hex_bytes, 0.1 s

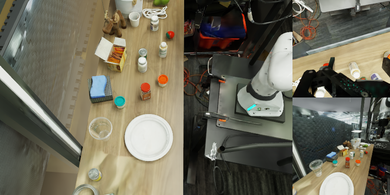R 237 834 777, 3 100 -6, -35 -4 -94, 83. Camera 1105, 0 90 43, 100 0 0

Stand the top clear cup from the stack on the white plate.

66792C7D08587F07C1008
